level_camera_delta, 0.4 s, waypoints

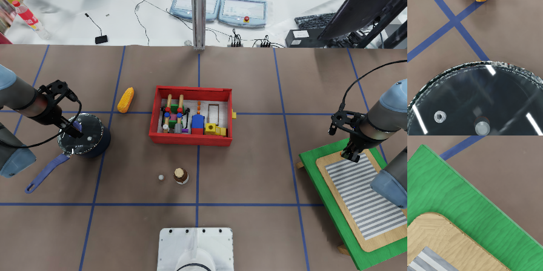R 504 634 181, 22 97 -13, 51 0 86, 20. L -471 656 275, 0 100 0, 79 0 -62, 82. Camera 788, 1 93 36, 100 -1 0

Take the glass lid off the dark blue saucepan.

R500500500500500500480 L500506500500500500501
